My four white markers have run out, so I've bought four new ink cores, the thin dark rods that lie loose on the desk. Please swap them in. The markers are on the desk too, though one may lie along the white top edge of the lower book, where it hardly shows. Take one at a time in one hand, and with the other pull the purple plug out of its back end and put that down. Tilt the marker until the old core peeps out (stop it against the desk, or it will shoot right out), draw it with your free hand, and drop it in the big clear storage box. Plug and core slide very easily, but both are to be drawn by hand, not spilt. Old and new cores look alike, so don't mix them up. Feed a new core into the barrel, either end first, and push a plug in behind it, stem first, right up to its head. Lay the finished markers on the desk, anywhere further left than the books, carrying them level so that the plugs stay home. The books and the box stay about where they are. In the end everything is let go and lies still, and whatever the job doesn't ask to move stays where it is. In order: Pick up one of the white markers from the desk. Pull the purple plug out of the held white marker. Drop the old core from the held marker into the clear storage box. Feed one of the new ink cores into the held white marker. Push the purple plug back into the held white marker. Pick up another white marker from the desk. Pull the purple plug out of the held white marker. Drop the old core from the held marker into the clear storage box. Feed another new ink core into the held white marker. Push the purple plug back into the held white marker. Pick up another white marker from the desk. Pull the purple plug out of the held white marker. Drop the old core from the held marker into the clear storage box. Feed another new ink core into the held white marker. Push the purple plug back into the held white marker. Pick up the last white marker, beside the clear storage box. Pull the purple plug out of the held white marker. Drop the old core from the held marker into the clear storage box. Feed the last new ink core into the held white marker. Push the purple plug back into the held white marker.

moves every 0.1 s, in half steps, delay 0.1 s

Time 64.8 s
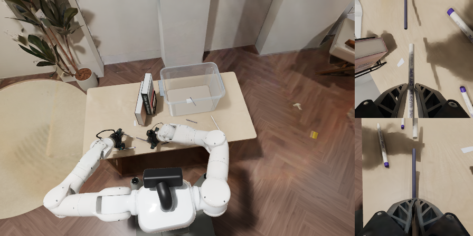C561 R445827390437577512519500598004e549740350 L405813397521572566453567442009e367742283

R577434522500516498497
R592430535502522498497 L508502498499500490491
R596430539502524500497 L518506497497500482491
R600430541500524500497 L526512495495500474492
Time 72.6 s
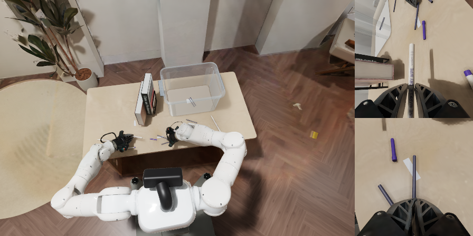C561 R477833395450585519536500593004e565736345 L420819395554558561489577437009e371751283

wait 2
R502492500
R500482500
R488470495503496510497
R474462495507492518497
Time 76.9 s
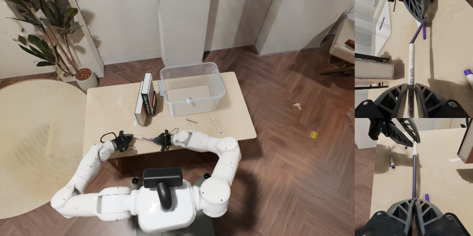C561 R452827388415551515517500599004e561747343 L420819395554558561489577437009e371751283

R498488500497500484497
R500484498495498476497
R502478500495498472496
R500476500495498472496
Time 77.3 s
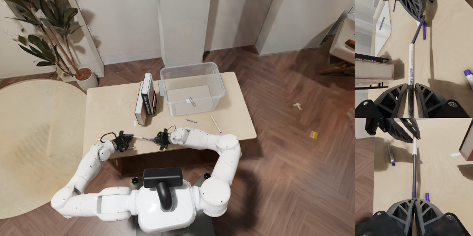C561 R453825388425565513517501598004e559741346 L420819395554558561489577437009e371751283

R498476500497498472497
R496476502497498472497
R494478502497498476497
R492480502497500478496
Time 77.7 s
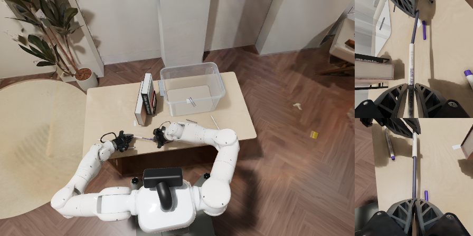C561 R453821388439579510517501599004e556734350 L420819395554558561489577437009e371751283

R492484502497500484497
R490486503499498490497
R496494504
R496496502
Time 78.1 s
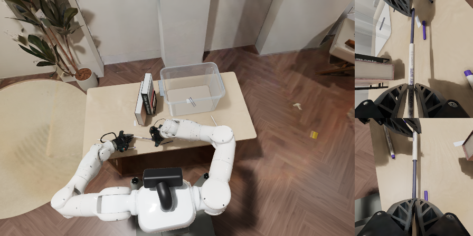C561 R452819388446584508517501599004e552731352 L420819395554558561489577437009e371751283

hold
hold
R488498503
R478498505
R466498506
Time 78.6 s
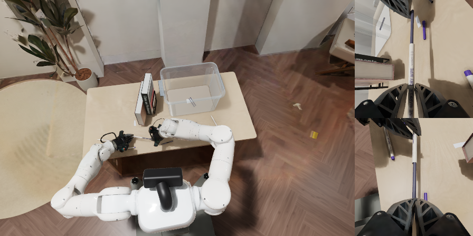C561 R450818389446584508517501599004e549731352 L420819395554558561489577437009e371751283

R458500508
R454502508
R454502508
R466502506
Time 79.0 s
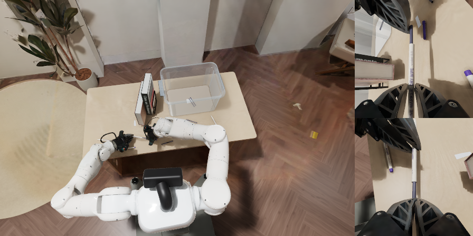C561 R441818390446584508517501599004e542732353 L420819395554558561489577437009e371751283

R478502505
R492502502
hold
R500502500500500498518
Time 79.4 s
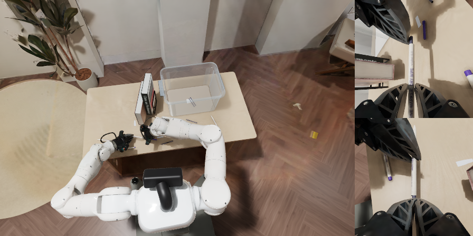C561 R438818391446584508516501599004e538733354 L420819395554558561489577437009e371751283

R500502500500500498518
R500500500500500500513
hold
hold
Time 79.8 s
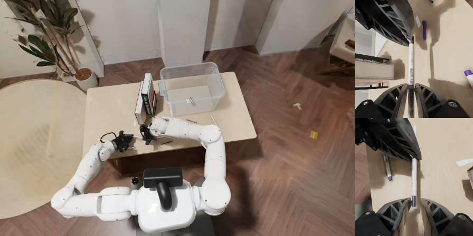C561 R438818391447584508516501599020e538733354 L420819395554558561489577437009e371751283

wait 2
R510500499
R520502497
R548504501500500498500 L500500498498500494492
R572506500 L502500498497500486492
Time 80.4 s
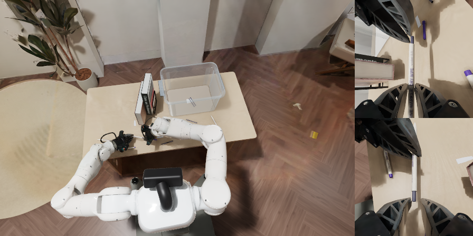C561 R442818390447584508516501599020e543732353 L421819395555557561490577436009e371751283

R594510505500502494500 L502504500495500474492
R602512503500502492500 L502504502494498464492
R582516504 L498504504492498460492
R560520503 L498504504492498460492
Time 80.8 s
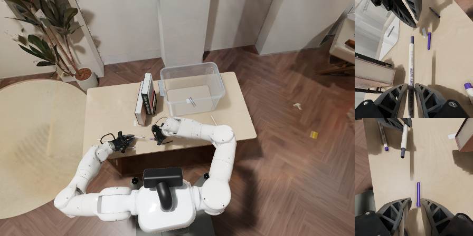C561 R459820391450586509518500598020e553730352 L422819394566547558505574433009e373755284

R532518500498498498500 L496504504496498470492
R514516499 L496504504497498482492
R502510500 L496502504498498492492
R500506496
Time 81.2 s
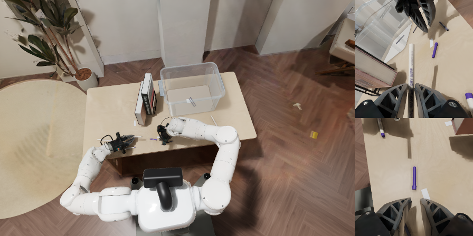C561 R465823392450586509517500599020e556730350 L422820394574535557520569431009e376759287

R500504496
R500502496
R500502496
R500504498
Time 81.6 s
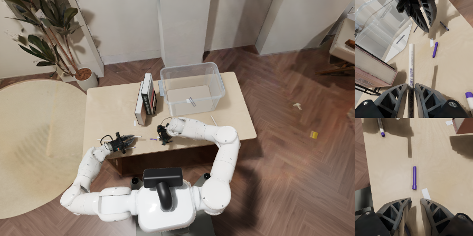C561 R465823392450586508517500599020e556730350 L422820394574535557520570431009e376759287

hold
hold
R490508499500502500500
R484516503
R474526505500502500500
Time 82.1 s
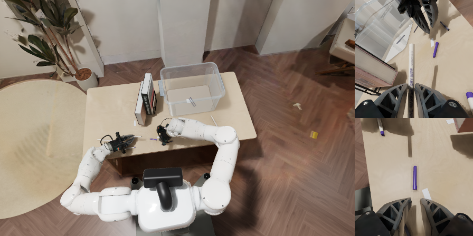C561 R464825392451587509517500598020e555731351 L422820394574535557520570431009e376759287

R468532508502504500500
R474532505
R484528503
R494520504
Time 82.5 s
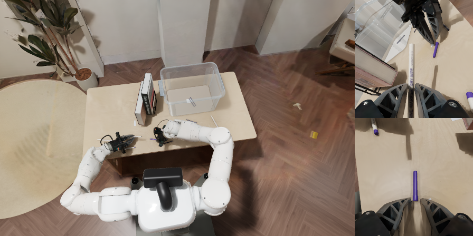C561 R458831393451586510519499598020e549735351 L422820394574535557520570431009e376759287

R498514502
R500506502
hold
R502502498498500498480
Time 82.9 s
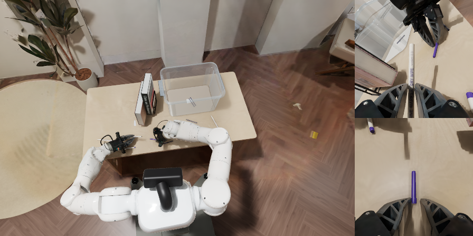C561 R458833393451586510519499598020e548736351 L422820394574535557520570431009e376759287

R502502498498500498480
R502502502500500500491
R502502502500500500494
R504502502500500500494
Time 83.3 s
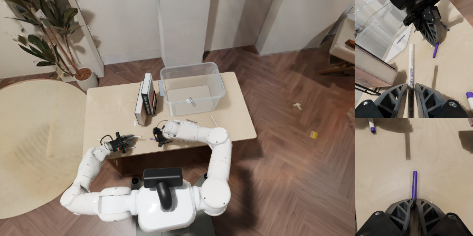C561 R458833393451586509519500598006e548736351 L422820394574535557520570431009e376759287

R502502500500500498494
hold
hold
R502492500
R502482500500500502494
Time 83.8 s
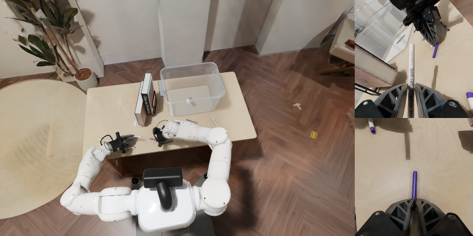C561 R458833393452587509519500598006e549736351 L422820394574535557520570431009e376759287

R496466498503500512494
R492456498505500522494
R487464489506500536494 L500500500500500504491
R485474485510500547494 L500500500502500508491
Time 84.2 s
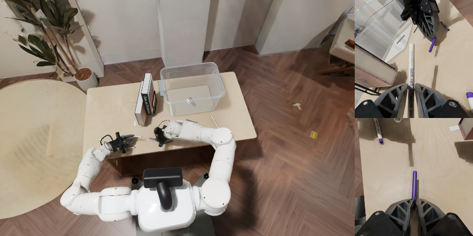C561 R456825392439578512518499598006e555737349 L422820395574536558520570431009e376759286

R485488477508500546494 L498498500503502518491
R483488479506498546494 L496500498503500524491
R477492489504498532494 L496494500506500532491
R476498499503502518494 L498496498506502538491
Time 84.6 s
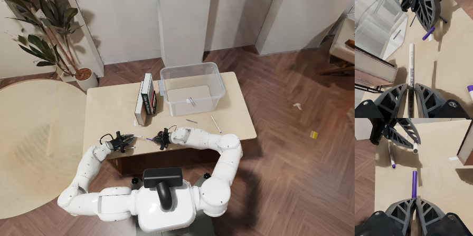C561 R453824388418556514517500599006e561743345 L421820395566546559508574433009e374756285

R472492503501500510494 L500494498506502534491
R476496503 L500494498506500530491
R486494505 L500498498503500522491
R492494502 L502496498501502514491
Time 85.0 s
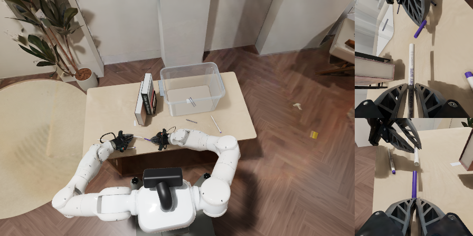C561 R449824388416553514517500599006e559745345 L421819395555557561491576436009e371751283

R498494502 L500498498502500506491
R498494502
R498494502 L498504498
R498496502
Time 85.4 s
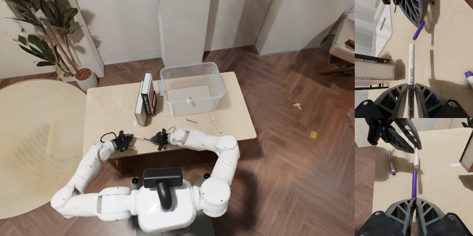C561 R448823388416553515517500599006e559745345 L421818395554558561490577436009e371751283

hold
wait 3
R498496502
R496494504502498500494
R496496504
